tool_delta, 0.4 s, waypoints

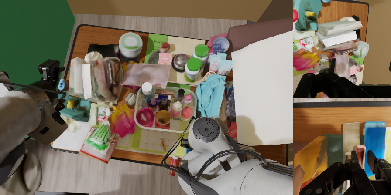R 196 992 103, 13 99 -3, -98 13 15, 23. L -231 662 241, 7 82 56, 9 -57 82, 87. Camera 1034, 0 96 29, 100 0 0

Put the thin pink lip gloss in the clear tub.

R499501515500500500499 L500500500500500500501
